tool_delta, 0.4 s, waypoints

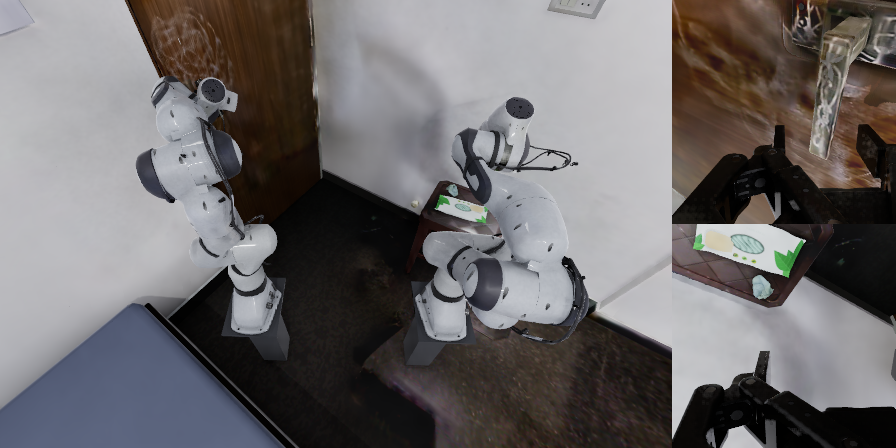R 455 735 869, 3 88 48, -100 1 4, 87. L -514 668 1158, -41 52 75, -44 -83 34, 56. Camera 1144, -1 78 62, 100 2 0

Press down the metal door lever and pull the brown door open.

L500502525500499500487
